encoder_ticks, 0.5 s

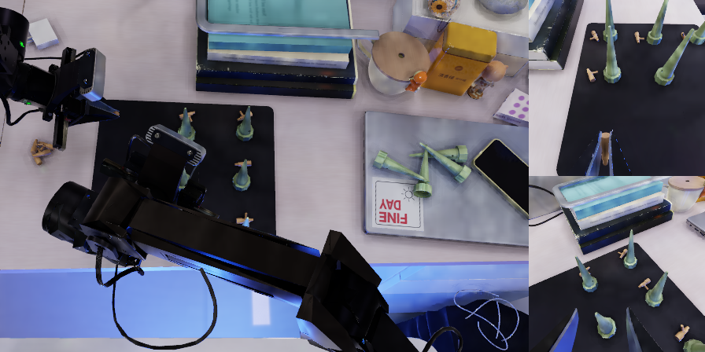R joints 65 129 110 -69 60 93, 313 39 128, 79 -36 -50, -44 -90 -6, 41. L joints -1 123 93 -53 53 85, 421 157 75, 2 -81 -59, -100 -3 1, 7. Camera 1 4 849, 38 -11 -92, -1 -99 11
2788,3521,3296,1258,2736,3110,41,2040,3451,3107,1442,2652,3013,7

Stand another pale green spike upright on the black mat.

2777,3486,3325,1220,2673,3077,40,2040,3451,3107,1442,2652,3013,0
